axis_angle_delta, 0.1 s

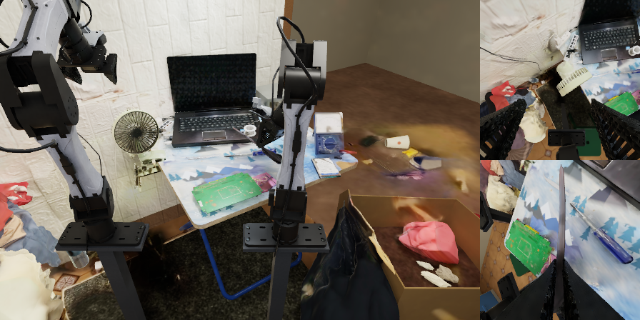R 298 -180 101, -6 55 -84, 77 -51 -38, 11. L 275 270 317, 47 0 -88, 0 -100 0, 94. Camera -518 -122 625, 81 1 -59, 1 -100 0

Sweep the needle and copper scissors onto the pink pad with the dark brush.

right position: 1.0 -1.6 -0.7; rotation: -0.40 0.14 -0.90 14.9; gripper: 0.0
left position: 0.0 0.0 0.0
